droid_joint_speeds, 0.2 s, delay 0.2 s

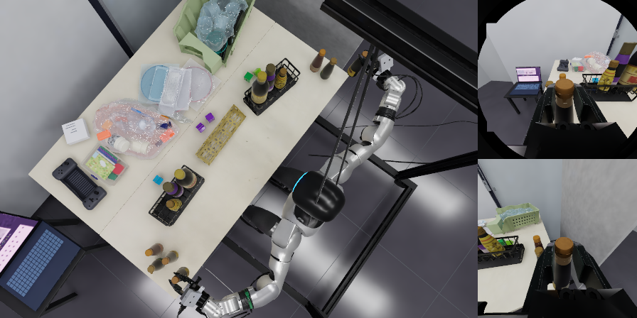R joints 27 -74 -64 52 51 15 56, 160 -554 232, 93 -32 -18, -33 -95 1, 24. L joints 32 64 59 27 -60 9 -53, 200 480 208, 99 8 -9, 8 -100 1, 24. Camera 157 174 1410, 10 -12 -99, -78 -62 0

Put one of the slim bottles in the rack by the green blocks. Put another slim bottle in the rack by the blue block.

[0.02, 0.02, -0.01, -0.04, 0.01, 0.01, -0.02, 1.00, 0.00, 0.01, -0.01, 0.01, -0.01, -0.01, 0.00, 1.00]
